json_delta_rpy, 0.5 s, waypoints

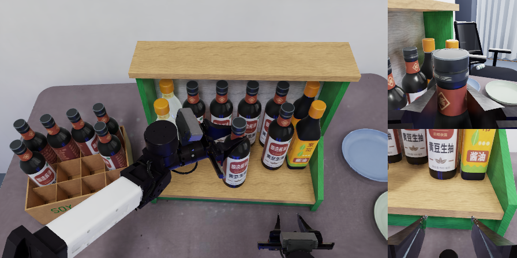R 270 -195 101, 97 -1 -26, -1 -100 1, 47. L 383 -60 312, 38 -92 -3, -92 -38 0, 28. Camera -21 3 871, 60 5 -80, 2 -100 -5

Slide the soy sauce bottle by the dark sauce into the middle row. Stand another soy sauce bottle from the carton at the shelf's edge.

{"right": {"position": {"x": 0.0, "y": 0.1, "z": 0.0}}, "left": {"position": {"x": 1.1, "y": -43.5, "z": -32.7}, "rotation": {"roll": 0.8, "pitch": 0.2, "yaw": -11.1}, "grip": 0.11}}
